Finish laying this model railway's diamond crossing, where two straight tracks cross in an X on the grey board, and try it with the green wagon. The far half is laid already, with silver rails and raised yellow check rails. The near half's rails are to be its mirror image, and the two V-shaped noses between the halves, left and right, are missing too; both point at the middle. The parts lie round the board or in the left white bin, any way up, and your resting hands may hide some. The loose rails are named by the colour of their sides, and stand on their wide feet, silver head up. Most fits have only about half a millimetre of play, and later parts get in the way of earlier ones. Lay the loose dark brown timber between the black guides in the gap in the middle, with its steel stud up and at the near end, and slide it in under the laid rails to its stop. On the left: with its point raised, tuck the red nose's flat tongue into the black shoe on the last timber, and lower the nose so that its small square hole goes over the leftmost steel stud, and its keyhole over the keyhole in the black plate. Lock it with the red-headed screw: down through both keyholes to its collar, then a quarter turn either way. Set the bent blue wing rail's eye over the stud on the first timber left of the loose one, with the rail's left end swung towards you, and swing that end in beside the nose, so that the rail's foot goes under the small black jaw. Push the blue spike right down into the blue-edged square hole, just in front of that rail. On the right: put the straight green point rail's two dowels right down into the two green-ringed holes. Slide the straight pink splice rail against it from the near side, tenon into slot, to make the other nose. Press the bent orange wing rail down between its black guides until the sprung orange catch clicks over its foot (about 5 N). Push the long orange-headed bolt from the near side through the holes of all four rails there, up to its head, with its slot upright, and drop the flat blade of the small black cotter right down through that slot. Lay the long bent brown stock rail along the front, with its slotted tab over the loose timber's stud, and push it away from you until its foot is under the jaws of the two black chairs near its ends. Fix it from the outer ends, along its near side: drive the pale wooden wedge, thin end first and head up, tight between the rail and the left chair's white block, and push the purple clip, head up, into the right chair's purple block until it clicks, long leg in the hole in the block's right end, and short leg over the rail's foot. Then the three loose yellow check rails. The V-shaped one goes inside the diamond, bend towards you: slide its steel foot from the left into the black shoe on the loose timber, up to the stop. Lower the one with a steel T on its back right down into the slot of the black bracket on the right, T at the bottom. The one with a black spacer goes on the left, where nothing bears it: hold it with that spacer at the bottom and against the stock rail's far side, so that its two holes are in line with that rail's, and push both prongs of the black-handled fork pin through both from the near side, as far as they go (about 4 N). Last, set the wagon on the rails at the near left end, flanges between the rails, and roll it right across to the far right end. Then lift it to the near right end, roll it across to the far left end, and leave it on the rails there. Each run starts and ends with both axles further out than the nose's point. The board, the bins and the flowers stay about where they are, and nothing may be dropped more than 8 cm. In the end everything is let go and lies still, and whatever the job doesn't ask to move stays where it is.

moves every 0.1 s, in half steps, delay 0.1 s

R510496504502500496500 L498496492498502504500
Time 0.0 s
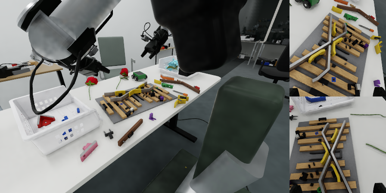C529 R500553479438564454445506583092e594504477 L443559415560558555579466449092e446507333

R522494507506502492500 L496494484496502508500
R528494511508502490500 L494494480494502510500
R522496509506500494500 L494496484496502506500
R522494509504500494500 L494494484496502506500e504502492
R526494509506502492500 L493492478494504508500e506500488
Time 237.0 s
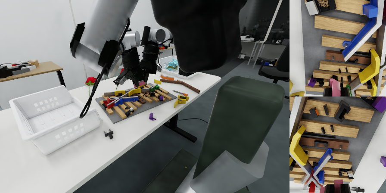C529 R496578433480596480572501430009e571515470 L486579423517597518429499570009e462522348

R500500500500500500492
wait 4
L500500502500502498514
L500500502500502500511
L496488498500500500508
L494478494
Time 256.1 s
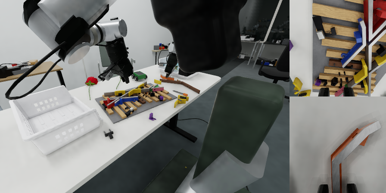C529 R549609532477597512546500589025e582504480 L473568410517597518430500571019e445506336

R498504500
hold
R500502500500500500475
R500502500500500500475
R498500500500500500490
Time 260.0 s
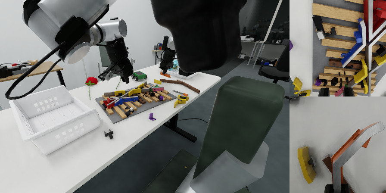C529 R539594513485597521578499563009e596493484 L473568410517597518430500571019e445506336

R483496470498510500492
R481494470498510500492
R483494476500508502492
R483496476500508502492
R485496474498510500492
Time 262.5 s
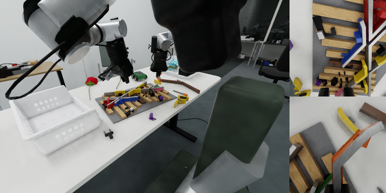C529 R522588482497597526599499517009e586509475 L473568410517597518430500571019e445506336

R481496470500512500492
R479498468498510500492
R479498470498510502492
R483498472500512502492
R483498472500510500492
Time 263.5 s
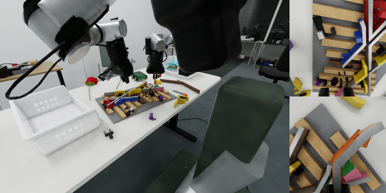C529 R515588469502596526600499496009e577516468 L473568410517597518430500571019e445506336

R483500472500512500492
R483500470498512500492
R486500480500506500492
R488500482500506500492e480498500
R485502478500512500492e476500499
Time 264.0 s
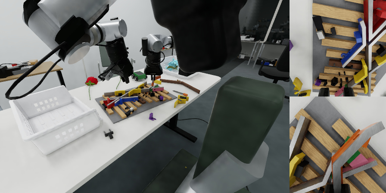C529 R512588463504596526599499486009e572519464 L473568410517597518430500571019e445506336

R483502474500514500492
R481502470500514500492
R481504470498512500492
R485502478498508502492
R488504480500512502492e478498497
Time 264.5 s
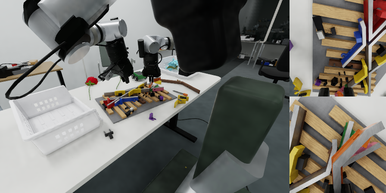C529 R509589458507597525597499474009e566521461 L473568410517597518430500571019e445506336

R487506476500516500492e472498495
R481506474500514500492
R481506474500514500492
R485506476500514500492
R488508480500514500492
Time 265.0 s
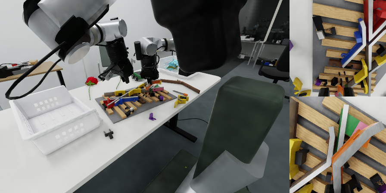C529 R506591452511596524592500461009e561521458 L473568410517597518430500571019e445506336

R488510482500512500492e476494499
R490510484498512500492e476492503
R488508490500508500492
R490508488500510500492
R490508486500508502492
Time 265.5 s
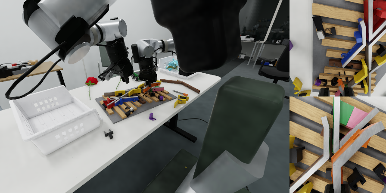C529 R504594449514596523587499451009e557521457 L473568410517597518430500571019e445506336

R492506488500508502492e484492504
R496504490500506500492e482488510
R494504502
R496508504
R498508500
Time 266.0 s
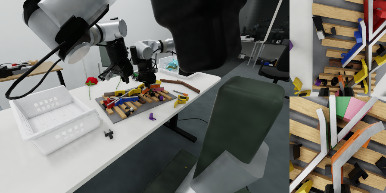C529 R503595447514596523585500447009e554520457 L473568410517597518430500571019e445506336

R498506498
R496508498e488490510
R498508498e486488512
R496506506
R498506504
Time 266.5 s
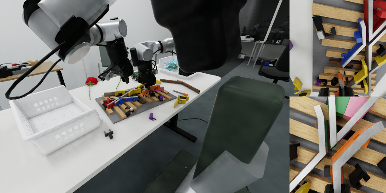C529 R503598447514596522585500447009e552519458 L473568410517597518430500571019e445506336

R498506502
R496508500
R496508498
R496506498e490492506
R498502498e490490508
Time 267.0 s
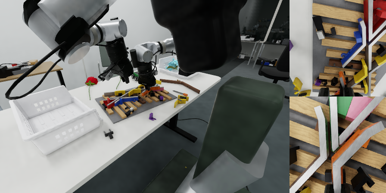C529 R502600448514596522584500447009e552519458 L473568410517597518430500571019e445506336

R498498504
hold
hold
hold
R498502498
R498504496498500500492
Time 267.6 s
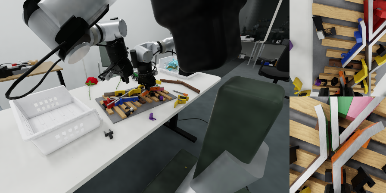C529 R502600448514596523585500447009e551518459 L473568410517597518430500571019e445506336

R500506498
R500506498
R500508498
R500508498
R500508498
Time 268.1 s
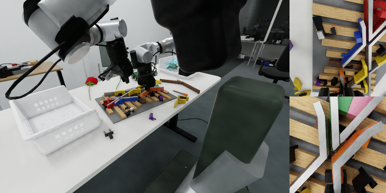C529 R502601448514597522585500447009e551518458 L473568410517597518430500571019e445506336

R500508498e494494504
R500506498e494494506
R500506500
R500506500
R500506500
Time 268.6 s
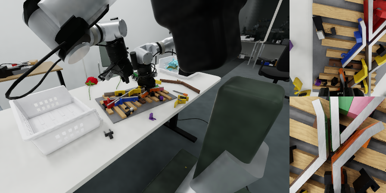C529 R502603448514597522585499447009e550517459 L473568410517597518430500571019e445506336

R500506498
R500506498
R498506500
R498506500
R500506500
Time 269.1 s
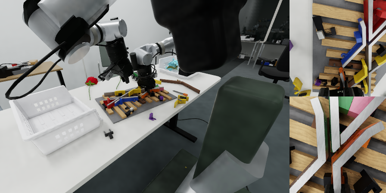C529 R502604448515597522585499447009e549517458 L473568410517597518430500571019e445506336

R500506500
R500506500
R500500500
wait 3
R500500500500500500514
R500500500500500500508
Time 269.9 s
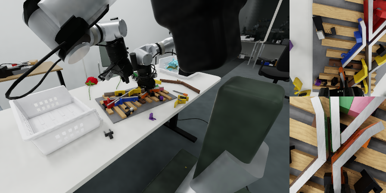C529 R502604448515597522585499447010e549517458 L473568410517597518430500571019e445506336

R498474496
R494446490
R492460494
R496488500
hold
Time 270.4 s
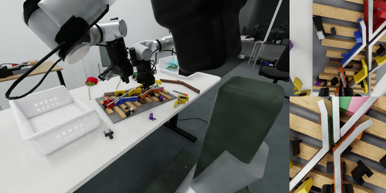C529 R501597446514597522585500447017e549516460 L473568410517597518430500571019e445506336

hold
hold
R512494502498492498511
R522488501496486498511
R516494504498490500506
R518496504498490500500
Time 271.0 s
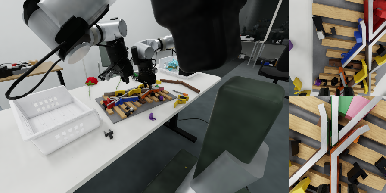C529 R503596447513597521588498452027e551515462 L473568410517597518430500571019e445506336

R524494501498484500500
R530494503496482498500
R532496503496484498500e521486530
R520498504498490500500e509486522
R516496508500490500500
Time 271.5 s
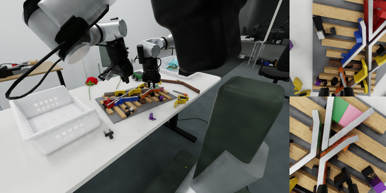C529 R509594446511597520593497463027e557514467 L473568410517597518430500571019e445506336

R522494503498486500500
R528496503496484500500
R532498503496484498500
R524500503498488498500
R524500501498488500500
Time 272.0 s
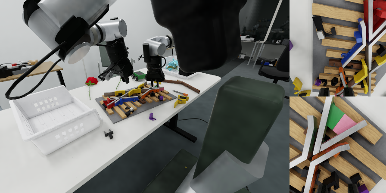C529 R515593447509598519597496475027e561511472 L473568410517597518430500571019e445506336

R526498501496486500500
R532500505496484498500
R532500505496486500500
R528500503498488500500
R528500503498486498500
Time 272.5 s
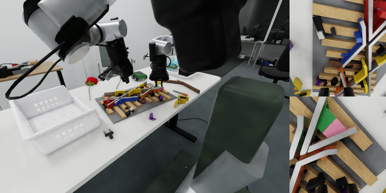C529 R522593448507598517599495488027e567509476 L473568410517597518430500571019e445506336

R528500501496486498500
R530502503496486500500
R532502503498486500500
R532500503498486498500
R530500503496486498500
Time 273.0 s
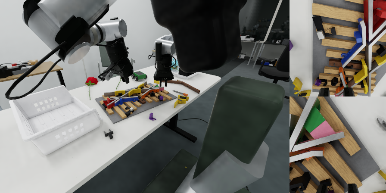C529 R529593448505599515600495501027e573506479 L473568410517597518430500571019e445506336

R530502503496486500500
R532504503498486500500
R532502503498486498500
R530502503496486498500
R530502503496486500500
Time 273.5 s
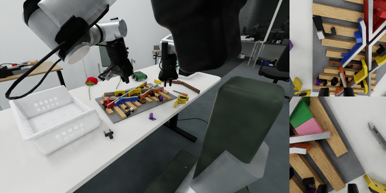C529 R536593449504599512599495514027e579503481 L473568410517597518430500571019e445506336

R532504503498486500500
R532504503498486498500
R530504503498486498500
R530502503498486500500
R532504501496486500500
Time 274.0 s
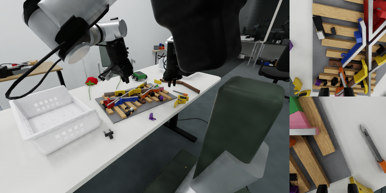C529 R543594449502599510596495527027e584500483 L473568410517597518430500571019e445506336

R532504503496486498500
R530504503498486498500
R530504503498486500500e528490499
R530504501496486500500e528490499
R530506501496488498500
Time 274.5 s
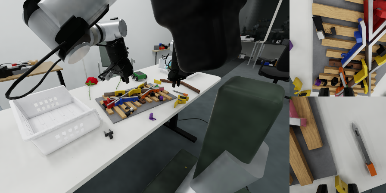C529 R551595450501600507592496540027e589496484 L473568410517597518430500571019e445506336

R530506503496486498500
R530508503498484500500
R532508505498486500500
R528506501496488498500
R526506503498488498500
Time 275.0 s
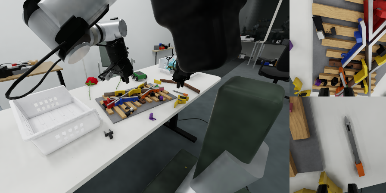C529 R558596450501600504586497552027e594493485 L473568410517597518430500571019e445506336

R524508503498488500500
R524508503498488500500
R522506505498488498500
R520506506498490498500
R516506506500492500500
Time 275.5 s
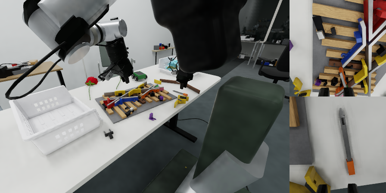C529 R563598450501600501579498561027e596491485 L473568410517597518430500571019e445506336

R514506504500492500500
R514506502498494498500
R512506504498494498500
R510506504500494500500
R508506504500494500500
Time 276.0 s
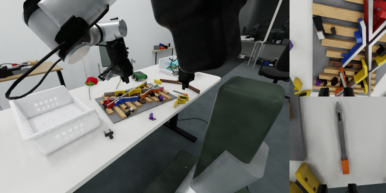C529 R566599450501600500575499566027e597490485 L473568410517597518430500571019e445506336

R510506502
R510504502500496500500
R510504502500494500500
R510506502498494500500
R508506504498494500500
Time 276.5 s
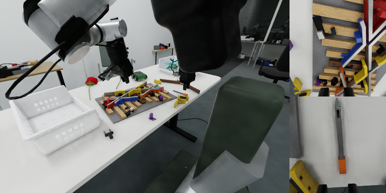C529 R568600450501600499572500569027e598489485 L473568410517597518430500571019e445506336

R510504504
R508504504500496498500
R508506504500494498500
R506506502500494500500e512502494
R506504500e512502494
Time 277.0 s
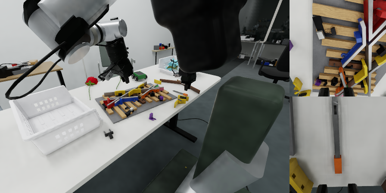C529 R570601451501600499569500572027e598489485 L473568410517597518430500571019e445506336

R508504500
R504502502
hold
hold
R502512502
R502524500
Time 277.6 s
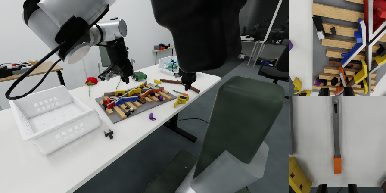C529 R571602451501600499569500573027e599490484 L473568410517597518430500571019e445506336

R502528496
R500528494
R500518496
R500516496
R500520498
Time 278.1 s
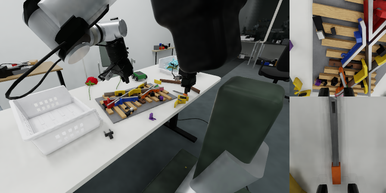C529 R571607451501600499569500573027e598493483 L473568410517597518430500571019e445506336

R500518498
R500514498
R500514496
R500512496
R500510496
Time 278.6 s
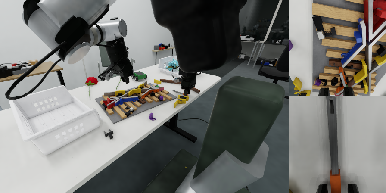C529 R571611451501600499569500573027e597496482 L473568410517597518430500571019e445506336

R500506498
hold
R498502498500498502473
R498502498500498502473
R500502500498500500487
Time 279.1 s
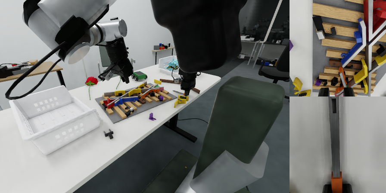C529 R571612451501600499568500573013e597496482 L473568410517597518430500571019e445506336

R500500500498500500489
R500500500500500500489
R500500500500498500489
R500492500
R500482500
